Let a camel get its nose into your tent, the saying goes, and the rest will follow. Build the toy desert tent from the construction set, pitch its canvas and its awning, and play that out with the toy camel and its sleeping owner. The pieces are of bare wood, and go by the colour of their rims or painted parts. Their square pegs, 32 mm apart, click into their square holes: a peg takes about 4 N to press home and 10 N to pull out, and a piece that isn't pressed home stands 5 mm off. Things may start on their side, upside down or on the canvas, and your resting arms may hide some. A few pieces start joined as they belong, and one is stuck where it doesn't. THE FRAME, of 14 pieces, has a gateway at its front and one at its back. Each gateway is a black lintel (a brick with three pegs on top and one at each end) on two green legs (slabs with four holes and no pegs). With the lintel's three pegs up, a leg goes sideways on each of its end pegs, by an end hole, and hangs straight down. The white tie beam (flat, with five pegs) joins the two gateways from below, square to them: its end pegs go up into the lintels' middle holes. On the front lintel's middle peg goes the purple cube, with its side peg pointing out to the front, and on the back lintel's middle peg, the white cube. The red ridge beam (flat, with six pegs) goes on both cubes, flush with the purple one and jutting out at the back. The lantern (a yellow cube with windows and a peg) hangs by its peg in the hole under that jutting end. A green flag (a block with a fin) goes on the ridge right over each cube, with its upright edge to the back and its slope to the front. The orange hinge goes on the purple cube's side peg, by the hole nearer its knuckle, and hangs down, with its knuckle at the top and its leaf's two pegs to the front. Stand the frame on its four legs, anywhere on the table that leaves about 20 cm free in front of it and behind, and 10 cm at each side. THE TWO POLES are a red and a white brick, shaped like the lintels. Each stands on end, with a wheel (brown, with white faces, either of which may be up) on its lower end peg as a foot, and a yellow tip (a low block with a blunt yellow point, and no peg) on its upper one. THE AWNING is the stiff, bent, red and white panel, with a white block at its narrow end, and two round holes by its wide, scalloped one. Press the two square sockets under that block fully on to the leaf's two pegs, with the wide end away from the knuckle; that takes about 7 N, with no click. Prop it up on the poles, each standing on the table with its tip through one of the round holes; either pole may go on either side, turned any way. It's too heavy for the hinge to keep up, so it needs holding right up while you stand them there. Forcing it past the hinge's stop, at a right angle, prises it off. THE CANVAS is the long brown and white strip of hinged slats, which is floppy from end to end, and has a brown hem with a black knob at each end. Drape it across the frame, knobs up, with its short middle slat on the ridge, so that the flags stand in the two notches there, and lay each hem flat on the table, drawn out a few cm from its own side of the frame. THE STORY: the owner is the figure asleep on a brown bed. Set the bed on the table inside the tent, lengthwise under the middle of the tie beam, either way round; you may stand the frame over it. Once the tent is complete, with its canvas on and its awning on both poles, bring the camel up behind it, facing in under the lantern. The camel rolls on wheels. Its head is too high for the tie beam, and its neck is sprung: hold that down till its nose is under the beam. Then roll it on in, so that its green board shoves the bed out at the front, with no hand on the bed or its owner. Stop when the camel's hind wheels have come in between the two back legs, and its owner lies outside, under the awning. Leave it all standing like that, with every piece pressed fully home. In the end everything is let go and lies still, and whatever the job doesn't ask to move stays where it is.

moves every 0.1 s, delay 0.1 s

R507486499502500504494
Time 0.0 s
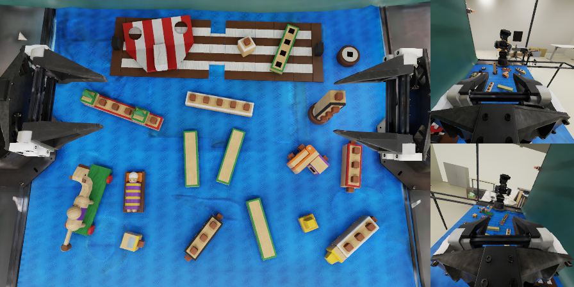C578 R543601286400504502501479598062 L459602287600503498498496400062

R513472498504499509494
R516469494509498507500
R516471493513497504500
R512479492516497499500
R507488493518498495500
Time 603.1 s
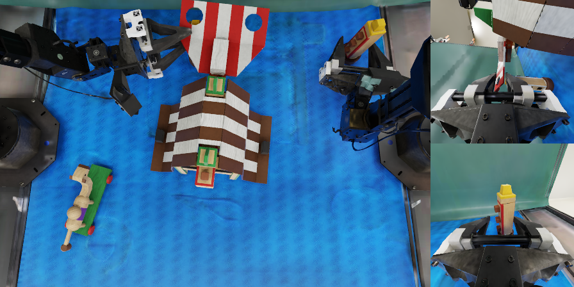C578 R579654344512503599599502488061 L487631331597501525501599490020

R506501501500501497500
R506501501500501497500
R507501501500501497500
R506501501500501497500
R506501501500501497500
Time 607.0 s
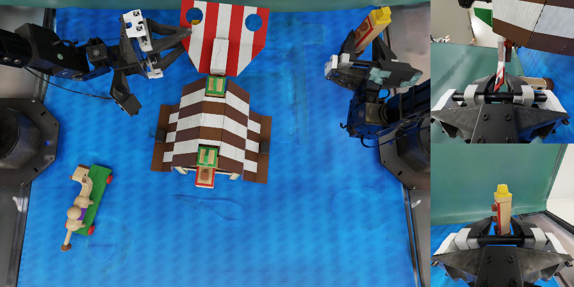C578 R579646344511503599599502489045 L487631331597501525501599490020

R471484514504486503490
R463489515504482503490
R459491515504481503490
R468493510503486502490
R468497508503486501490
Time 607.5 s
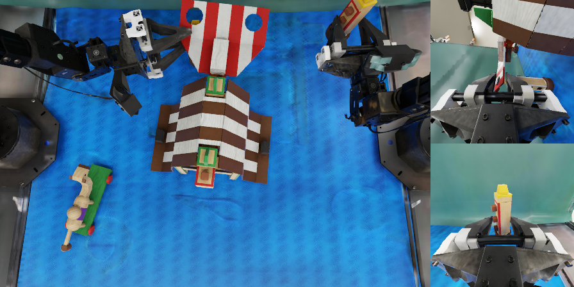C578 R567641350488499599599504512045 L487631331597501525501599490020

R463500508503483500490
R460500508503480500490
R460499508503480501490
R461500504503479501490
R462500502503479501490
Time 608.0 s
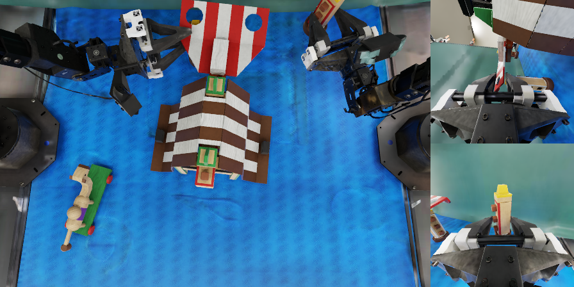C578 R553641353461496592592501539045 L487631331597501525501599490020

R464501500502479501490
R466500498502479501490
R468501496502479500490
R470503494502479500490
R473505493501479500490
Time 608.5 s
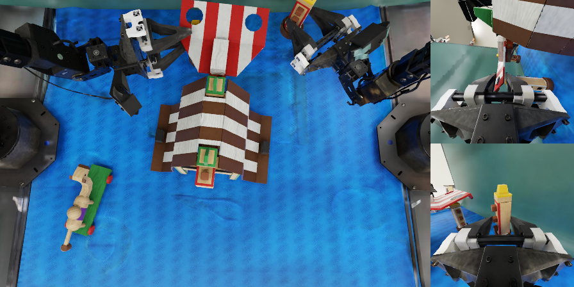C578 R541642351434496575575498566045 L487631331597501525501599490020

R475505491501479500490
R478506490500479500490
R480508487500478500490
R484509485499479500490
R487510484499479499490
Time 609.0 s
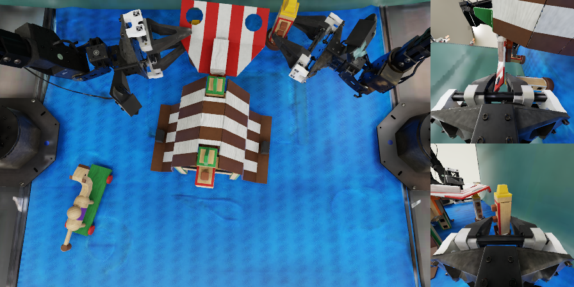C578 R534647345414499551551496586045 L487631331597501525501599490020

R488512483498480499490
R488515484498481499490
R479512488498486499490
R472509493498492500490
R475504496499495500490
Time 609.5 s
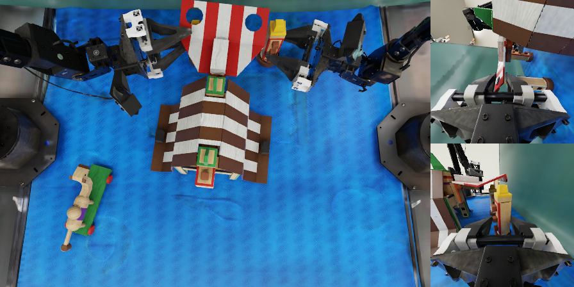C578 R528652339405503530530498595045 L487631331597501525501599490020

R476501496499497501490
R477500500
R477499500
R480498500
R483498500
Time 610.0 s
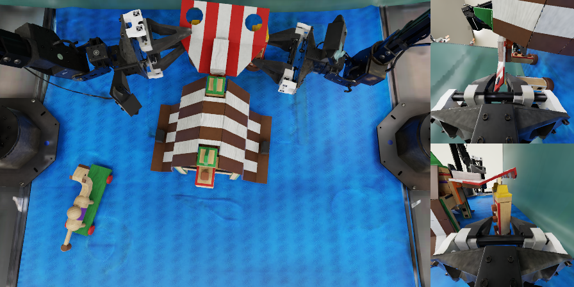C578 R521653337404505528528499596045 L487631331597501525501599490020

R484497500
R484497501
R484497501
R485497501
R486496500
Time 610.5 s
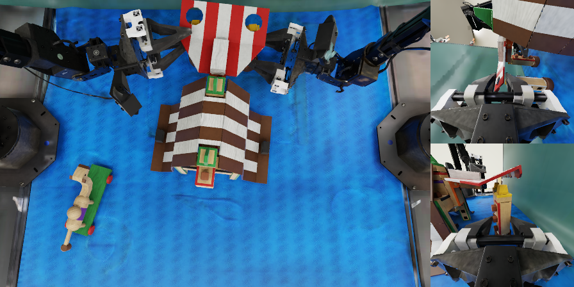C578 R517654338404505528528499596045 L487631331597501525501599490020

R489496501
R492497501
R493497501
R493496501
R493496501
R493496500
R493497500
R493497500
R493496500
R493496500
R493496501
R493496500
R493496500
R493496501
R493496500
R493496500
R493496500
R493496500
R493496500
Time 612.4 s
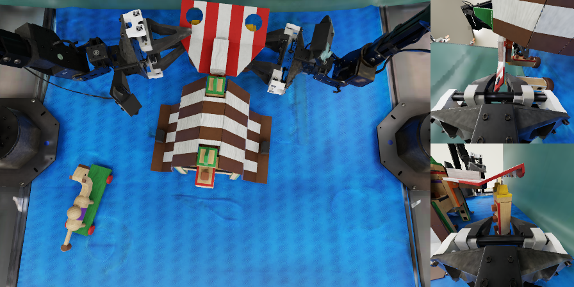C578 R516654338404504528528499596045 L487631331597501525501599490020

R495497501
R496498500
R498499500
R499498500
hold
R499498501
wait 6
R502501499
R503503497
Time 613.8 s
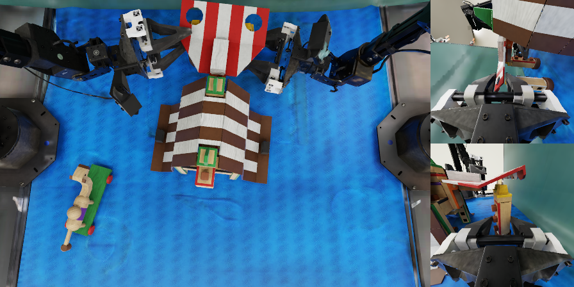C578 R515653338404503528528499596045 L487631331597501525501599490020

R504505497
R505507497
R506508496
R506507497
R505506497
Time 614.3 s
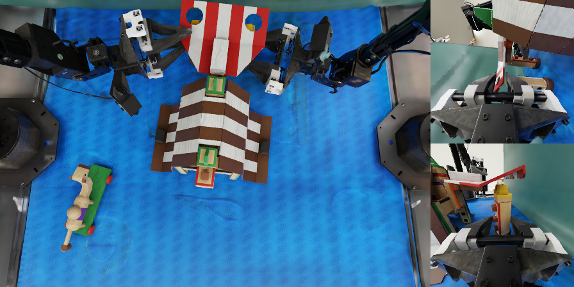C578 R515653337404501528528500596045 L487631331597501525501599490020

R505505498
R505506498
R505505498
R505505498
R505505498
R504505499
R504505499
R504505499
R504505499
R504505499
R504504499
R502503499
R502501500
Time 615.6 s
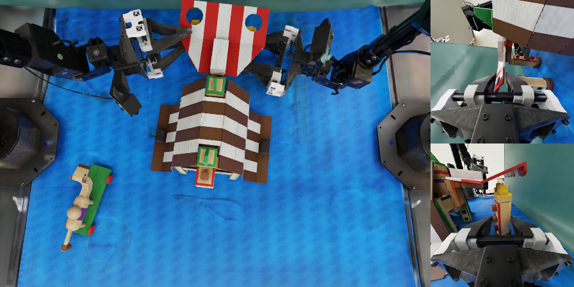C578 R516654337404502527527499596045 L487631331597501525501599490020

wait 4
R502500501
R503498502
R503499503
R503499503
R503499503
R503500503
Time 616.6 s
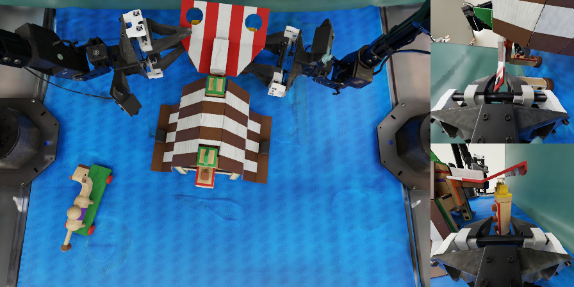C578 R516655336404503527527499596045 L487631331597501525501599490020

R502500503
R502500504
R502500503
R502500503
R502500503
R502500503
R502500503
R502500502
R502500503
R502500502
R501500502
R501500502
R501500502
R501500502
R501500502
R501500502
R501500502
hold
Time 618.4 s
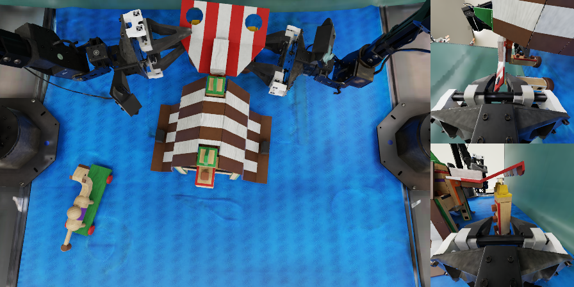C578 R517655337404503527527499596045 L487631331597501525501599490020

hold
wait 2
R500500500499500500514
R500500500500500500514
R500500500500500500512
hold
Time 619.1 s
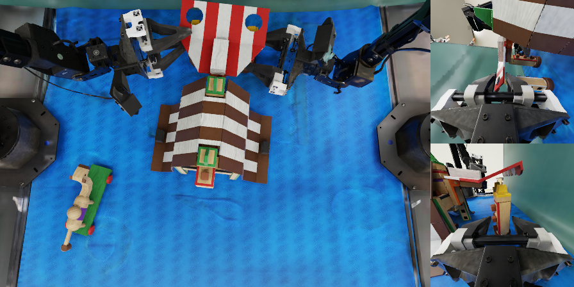C578 R517655338404503528528499596057 L487631331597501525501599490020

R499500498
R499500498
R499500498
R506499496
R512498495
R518497493
R518495493
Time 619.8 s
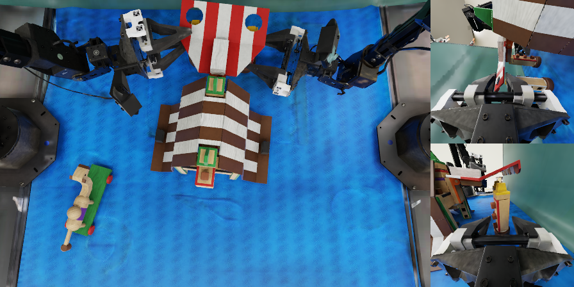C578 R520656337404504528528500596057 L487631331597501525501599490020

R515494493
R512494493
R510495493
R508495494
R508495494
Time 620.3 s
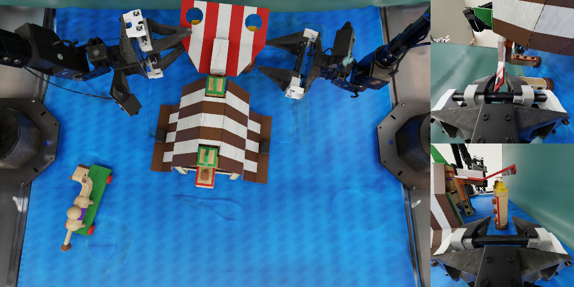C578 R527655335404504529529500596057 L487631331597501525501599490020

R507495494
R507495495
R506496495
R503497496
R501497496
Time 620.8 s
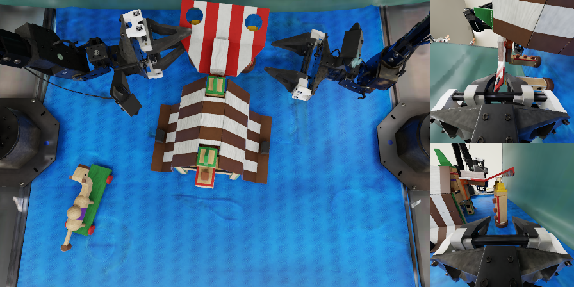C578 R531655335404503529529500596057 L487631331597501525501599490020

R500497496
R499497497
R499497497
R499497497
R499497497
R499497497
R499497497
R499497497
R499497497
R499497497
R499497497
R499497497
R499497497
R499497497
R499498497 L500502500496501501500
R499497497 L501504501492501503500
R499497497 L501505502490501504500
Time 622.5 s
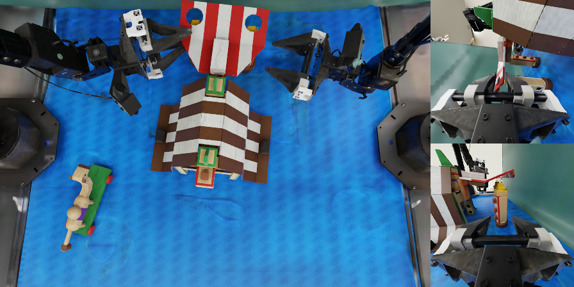C578 R531654334404503529529500596057 L487632331597504524500599485020

R499497497 L502503502490501505500
R499497497 L502504501489501504500
R499497497 L502504501487500502500
R499498497 L501505501487500501500
R499497497 L501505501488500501500
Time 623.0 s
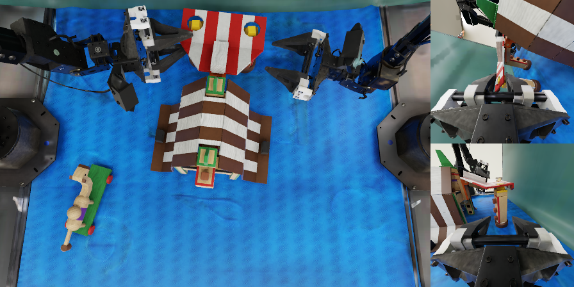C578 R531654334404503529529500596057 L487636331597513522495594466020

R499498497 L501503501490500501500
R499497497 L501503501491500501500
R499498496 L502502500493500501500
R499498497 L501502500494501501500
R499497497 L501506499496501501500
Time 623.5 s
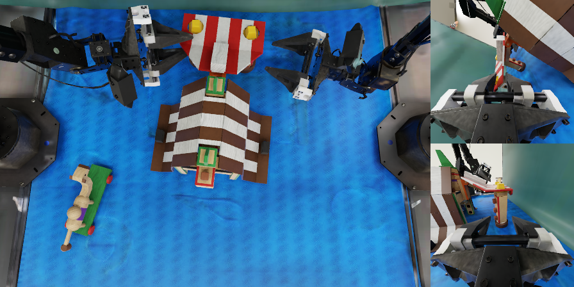C578 R531654334404503529529500596057 L487638331596518519493588453020

R499498496 L501512499498501502500
R499497497 L502510500
R499497497 L502507499499500500500
R499498497 L495500498
R499498497 L488497497501500499500
